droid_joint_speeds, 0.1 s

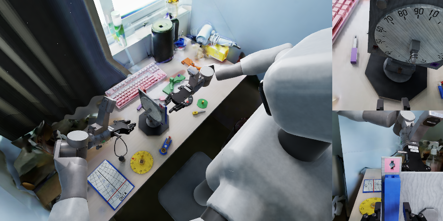R joints 57 54 -93 -86 67 -33 50, 367 -26 173, -2 100 -1, 100 2 0, 31. L joints -60 58 76 -88 -52 20 -52, 446 129 120, 8 -79 -61, -95 -24 18, 25. Camera 91 256 798, 37 -36 -85, -69 -72 0

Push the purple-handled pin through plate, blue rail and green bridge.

[0.00, 0.00, 0.00, 0.00, 0.00, 0.00, 0.00, 0.57, 0.00, -0.65, 0.29, 0.80, -0.03, -0.58, 0.15, 0.63]
